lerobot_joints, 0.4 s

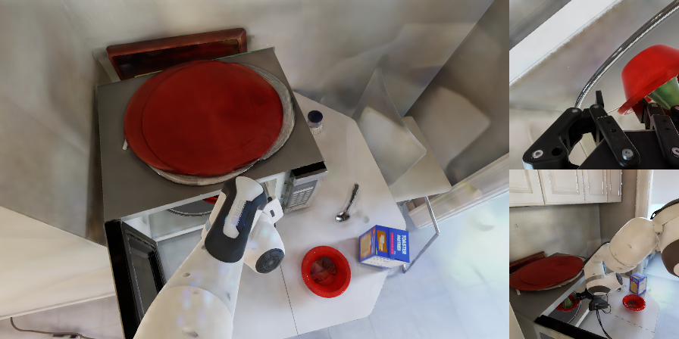R joints 55 44 -40 -111 154 156 -93, 692 167 113, 76 23 -60, 10 88 46, 40. Camera 344 131 923, 45 -3 -89, -7 -100 0
{"j1.pos": 54.7, "j2.pos": 44.4, "j3.pos": -40.1, "j4.pos": -111.1, "j5.pos": 153.7, "j6.pos": 156.5, "j7.pos": -92.6, "grip.pos": 45}

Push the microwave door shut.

{"j1.pos": 54.9, "j2.pos": 44.1, "j3.pos": -40.2, "j4.pos": -110.9, "j5.pos": 153.9, "j6.pos": 156.0, "j7.pos": -92.8, "grip.pos": 45}
